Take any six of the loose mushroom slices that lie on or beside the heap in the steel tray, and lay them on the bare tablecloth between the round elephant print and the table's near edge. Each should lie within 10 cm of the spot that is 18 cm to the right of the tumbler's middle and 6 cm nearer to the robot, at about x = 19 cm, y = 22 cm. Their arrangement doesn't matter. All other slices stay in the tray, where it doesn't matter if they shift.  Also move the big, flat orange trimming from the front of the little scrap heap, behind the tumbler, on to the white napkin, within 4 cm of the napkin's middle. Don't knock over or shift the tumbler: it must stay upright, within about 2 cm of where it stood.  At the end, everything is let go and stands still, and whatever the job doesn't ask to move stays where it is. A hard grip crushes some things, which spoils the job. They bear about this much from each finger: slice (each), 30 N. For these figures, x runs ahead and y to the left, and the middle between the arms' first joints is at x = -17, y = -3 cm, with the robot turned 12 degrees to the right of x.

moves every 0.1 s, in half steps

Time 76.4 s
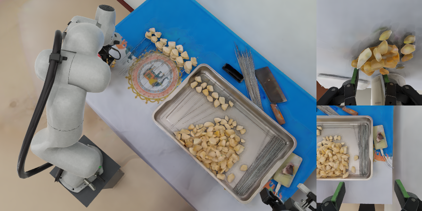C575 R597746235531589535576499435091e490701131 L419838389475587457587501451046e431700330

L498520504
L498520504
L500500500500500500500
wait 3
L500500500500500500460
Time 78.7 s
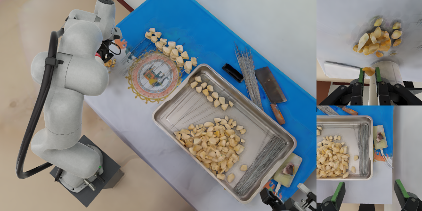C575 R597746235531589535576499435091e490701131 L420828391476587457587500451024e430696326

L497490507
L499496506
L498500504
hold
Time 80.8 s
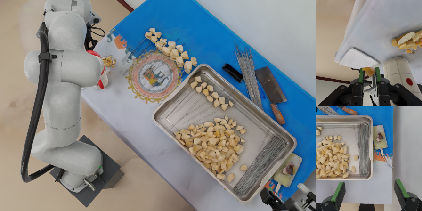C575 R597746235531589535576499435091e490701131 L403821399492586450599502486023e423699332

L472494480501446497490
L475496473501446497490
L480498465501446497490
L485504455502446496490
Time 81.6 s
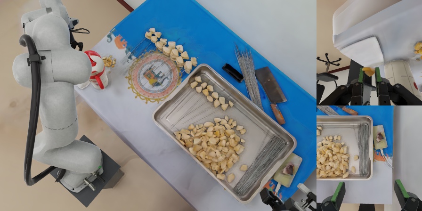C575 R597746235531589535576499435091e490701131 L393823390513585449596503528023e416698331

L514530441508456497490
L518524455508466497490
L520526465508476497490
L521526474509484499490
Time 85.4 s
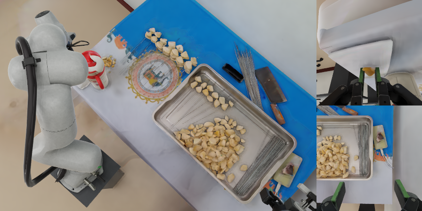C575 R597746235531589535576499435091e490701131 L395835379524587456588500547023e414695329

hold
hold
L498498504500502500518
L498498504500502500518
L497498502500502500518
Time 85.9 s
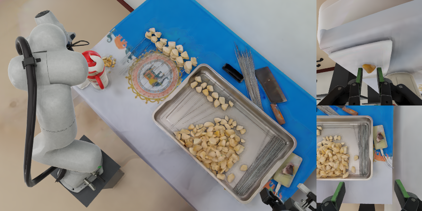C575 R597746235531589535576499435091e490701131 L395835380524587456588500547036e414695329

L498498501498502501510
L496480505
L494462509
L492444510
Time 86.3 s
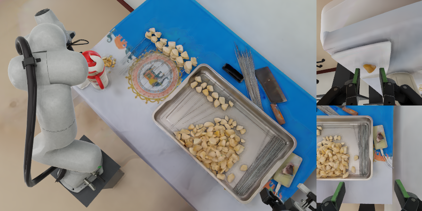C575 R597746235531589535576499435091e490701131 L394835381522587456589501546041e414695329

L493430507
L490412507504500499500
L486400504511500502500
L484392501518502505500
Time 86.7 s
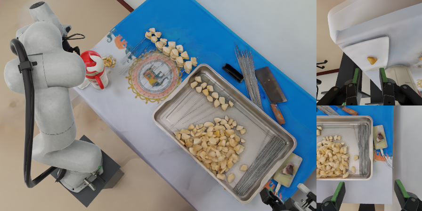C575 R597746235531589535576499435091e490701131 L390826385520588458589501545041e413693326

L484388494522504507500
L487390487522504507500
L489394483524504508500
L489400483527504509500
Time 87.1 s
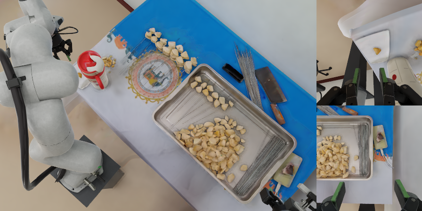C575 R597746235531589535576499435091e490701131 L384811387514593466590502543041e411685314

L489404483527506509500
L490406485529506508500
L491406487529506508500
L502434484521504503500
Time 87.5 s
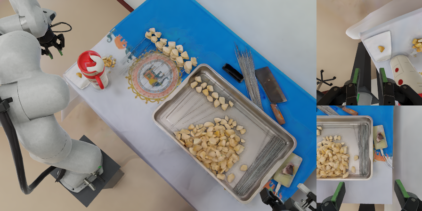C575 R597746235531589535576499435091e490701131 L378795389506598479592503539041e408679300

L513462480514502500500
L520488480508500497500
L520504482
L520508487
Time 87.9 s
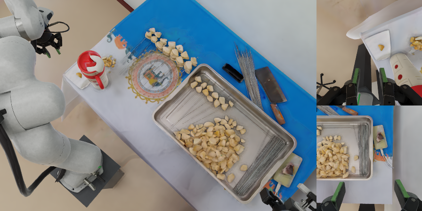C575 R597746235531589535576499435091e490701131 L378792388506598483592501539041e406677294

L518506488
L515502490
L509496492
L504494495
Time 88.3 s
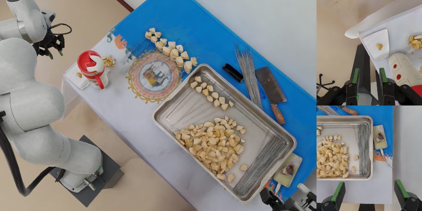C575 R597746235531589535576499435091e490701131 L380793387506598483592501539041e406677293

L501494497
hold
hold
L499502503
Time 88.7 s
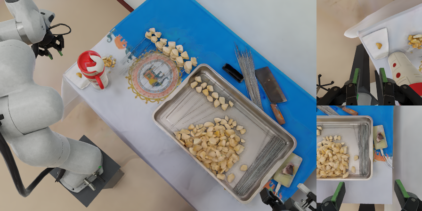C575 R597746235531589535576499435091e490701131 L381792386507598484592500539041e406676291

L498504504
L498504504
L497504502
L497504502
L497504502
L497504502
L498502504
L498502504
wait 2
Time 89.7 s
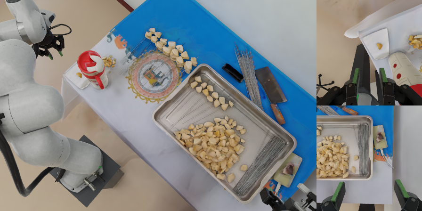C575 R597746235531589535576499435091e490701131 L380792386507598484592500539041e406676292

L499496503
L499496503
L499496503
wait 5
R500518507501512504500
R500536514500526507500
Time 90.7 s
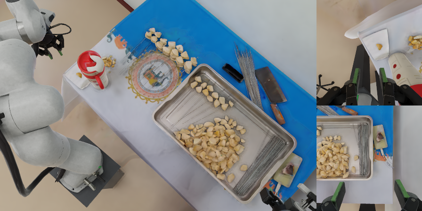C575 R597747236531589534574500433091e490700132 L380792386507599484592500539041e406676292

R500554522500536512500
R501564528500542512500
R505568526502546513500
R506568524502548513500
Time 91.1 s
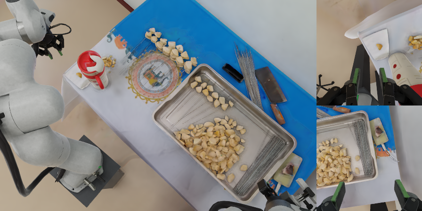C575 R596755239531591528560504420091e490696138 L380792386506599484592500539041e406676292

R506568524502548513500
R506568524502548513500
R506566524502546513500
R505566526502546513500
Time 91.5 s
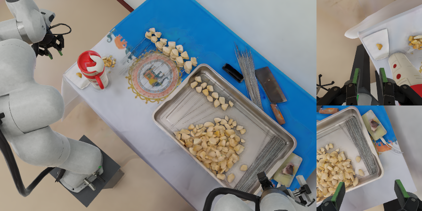C575 R596764243530593521541507409091e491691147 L380792386507599484592500539041e406676292

R506566527503546515500
R506566527503548515500
R506566527503548515500
R507564529502548513500
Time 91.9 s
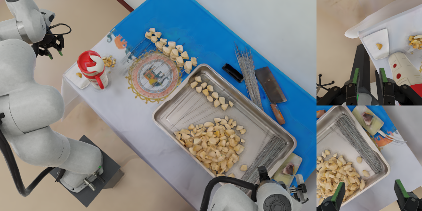C575 R595774246528595515519509402091e495685156 L380792386507598484592500539041e406676292

R508562531502546513460
R507560533502546513460
R507558533503546515460
R506560534503548515465
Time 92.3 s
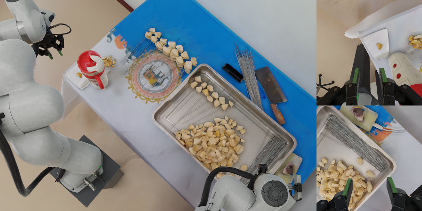C575 R595783249525597509497510401061e500681165 L380792386507598484592500539041e406676292

R507560536503548515476
R507560536503548515486
R505562537504546517500
R505562537504546517500
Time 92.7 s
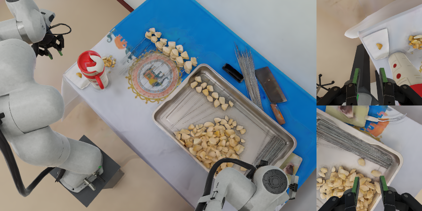C575 R595791253520598504477509403042e506678173 L380792386507598484592500539041e406676292

R505562537504548517500
R503562538504548517500
R503562538503548515500
R503562538503546515500
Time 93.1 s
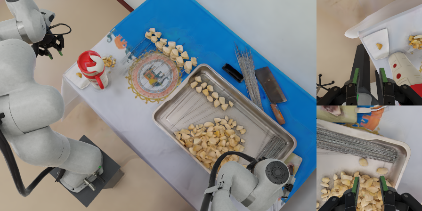C575 R595801257513599501453507412042e518675183 L380792386507598484592500539041e406676292

R505564537503546515500
R507564536503546515500
R509564535502546513500
R507564533502546513500
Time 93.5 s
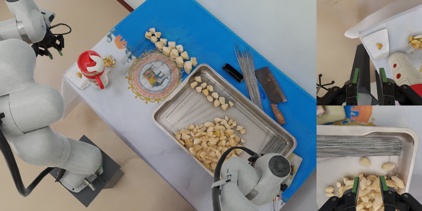C575 R594810261506600500434504425042e529675189 L380792386507598484592500539041e406676292

R508568531500540512500
R506566527502532511500
R507556522501524509500
R506548517501516504500
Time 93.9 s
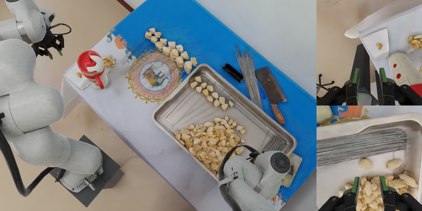C575 R594819264501600500423500436042e541677193 L380792386507598484592500539041e406676292

R507540514501510502500
R507532510
R507528507
R509522503
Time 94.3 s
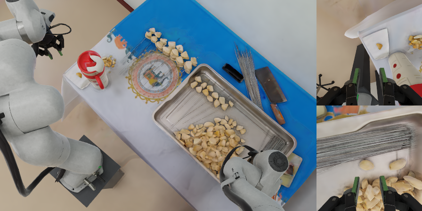C575 R594824265500600500422500438042e548678195 L380792386507598484592500539041e406676292

R511520502
R511520502
R510520501
R508516502
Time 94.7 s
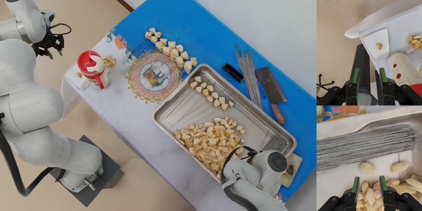C575 R594827265500600500422500438042e551679196 L380792386507598484592500539041e406676292

R508510502
R507504503
R507502503
R508500502
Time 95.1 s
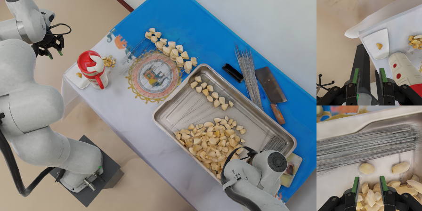C575 R594828265499600500422500438042e552680196 L380792386507598484592500539041e406676292

R508500502
R506500501
hold
hold
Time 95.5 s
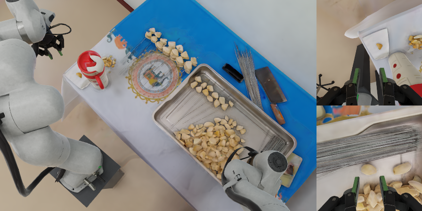C575 R595828265500600500421500439042e552680196 L380792386507598484592500539041e406676292

hold
hold
R499506503
R501512502
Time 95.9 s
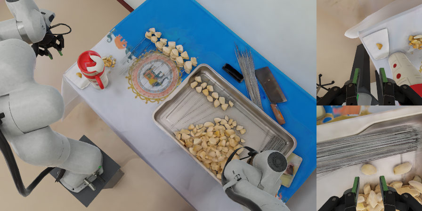C575 R595828265501600500421501439042e553680196 L380792386507598484592500539041e406676292

R501514502
R501518502498498501500
R502518503
R502516503
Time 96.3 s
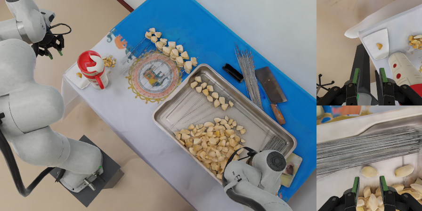C575 R595831265501600499421500438042e555681197 L380792386507598484592500539041e406676292

R502518503
R502518503
R502518503
R499518503
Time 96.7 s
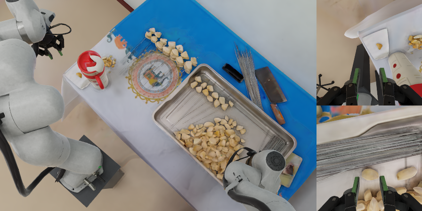C575 R596833265500600499422500438042e557682198 L380792386507598484592500539041e406676292

R499518503
R499514503
R499510503
R501508502
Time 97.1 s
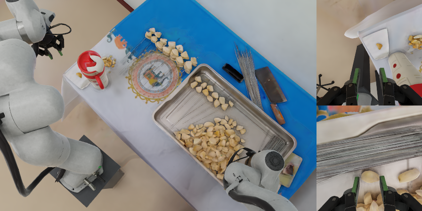C575 R596835266500600499422500438042e560683199 L380792386507598484592500539041e406676292

R501506502
R501506502
R500506500
R500506500
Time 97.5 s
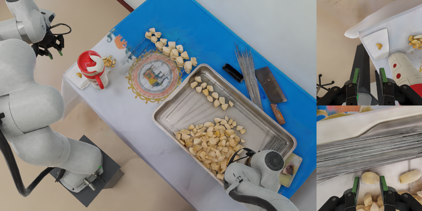C575 R596836266500600499422500438042e561684200 L380792386507598484592500539041e406676292

R500508500
R501508502
R499508503
R499508503
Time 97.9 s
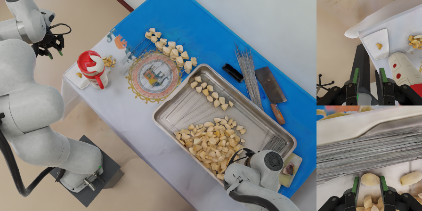C575 R596838266500600499422500438042e562684200 L380792386507598484592500539041e406676292

R499506503
R500506500
R500506500
R500508500
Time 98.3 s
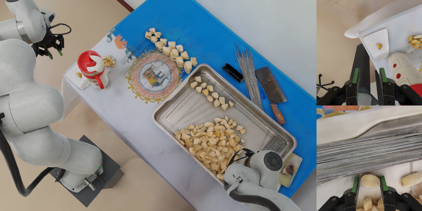C575 R595838266500600499422500438042e562685201 L380792386507598484592500539041e406676292

R501506502
R500504500
R500504500
R500504500
R500504500
R500504500
R500504500
R500504500
R500502500
R499498498
R497498499501500502491
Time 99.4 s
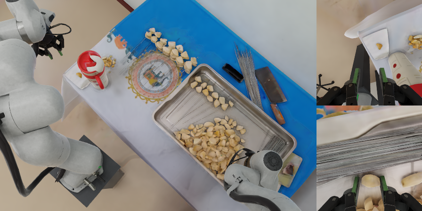C575 R596839266501600499422500438042e562685201 L380792386507598484592500539041e406676292

R497498499501500502491
R497498499501500502492
hold
hold
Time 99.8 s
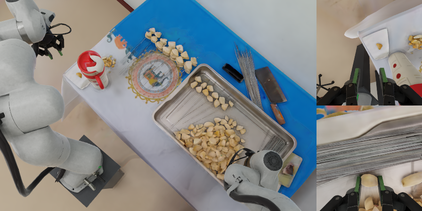C575 R596838266501600499422500438034e562685201 L380792386507598484592500539041e406676292

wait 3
R497500499499500503506
R497500499499500503506
R497500499499500503506
hold
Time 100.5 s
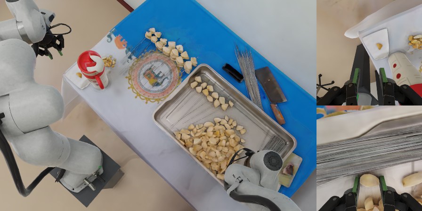C575 R596838266501600500422500438041e562685201 L380792386507598484592500539041e406676292

hold
hold
hold
hold
hold
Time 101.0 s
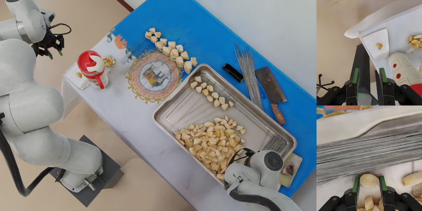C575 R596838266500600500421500438041e562685201 L380792386507598484592500539041e406676292

hold
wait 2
R498498497500500500495
R498498497500500500495
R498498497
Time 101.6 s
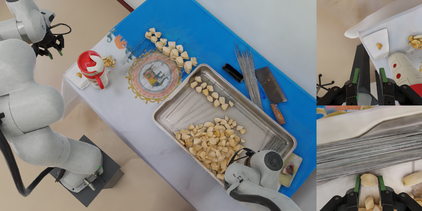C575 R596838266500600500421500438035e562685201 L380792386507598484592500539041e406676292

R497500495
R497500495
R497500495
R497500495
R497500495
R497500495
R497500495
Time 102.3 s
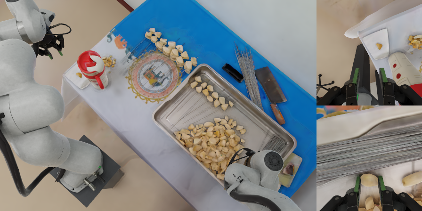C575 R596838266500600500421500438035e562685201 L380792386507598484592500539041e406676292

R497500495
R497500495
R497500495498498501505
R498500497498498501505
R498500497
hold
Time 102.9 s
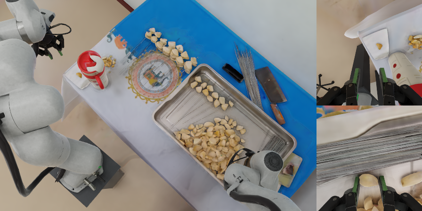C575 R596838266500600500422500438040e562685201 L380792386507598484592500539041e406676292

R502498499500500500494
R502498499500500500494
R500500500500500500495
hold
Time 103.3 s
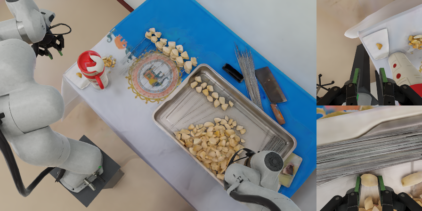C575 R596838266500600500422500438034e562685201 L380792386507598484592500539041e406676292

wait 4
R499500498499500498505
R499500498499500498505
hold
hold
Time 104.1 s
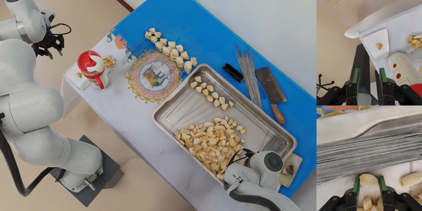C575 R595838266500600500422500438040e562685201 L380792386507598484592500539041e406676292

R503500501500500500494
R503498501500500500494
R503500501500500500495
hold
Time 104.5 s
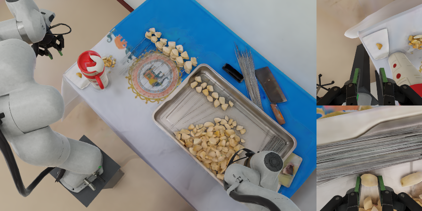C575 R595838266500600500422500438034e562685201 L380792386507598484592500539041e406676292

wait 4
R501492502
R501486502
R501468502
R501450502
R503428501
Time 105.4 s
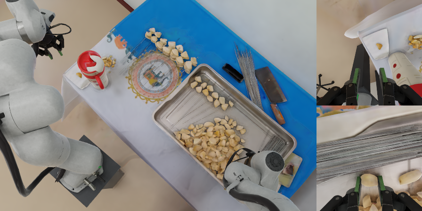C575 R595837266498600500421498438034e560684200 L380792386507598484592500539041e406676292

R507410500
R509402499498500494500
R508398495498498494500
R506422494498498494500
